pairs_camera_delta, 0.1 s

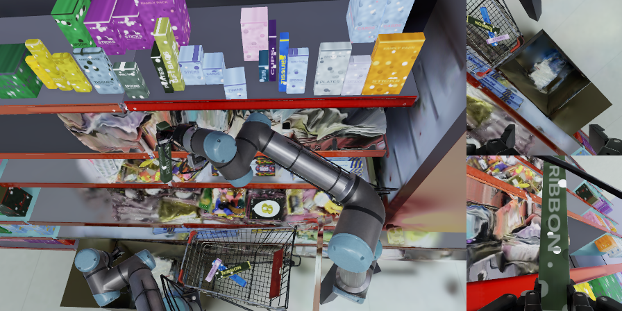R -220 -78 1099, -63 -19 75, -75 39 -53, 29. L -508 444 1430, -8 32 94, -74 62 -27, 87. Camera 1556, -10 -50 -86

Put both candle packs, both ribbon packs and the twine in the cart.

R: position x=-21 y=+97 z=+60 rotation rx=-7.1 ry=+4.0 rz=-6.0 grip=-29 | L: position x=+0 y=+0 z=+0 grip=+1
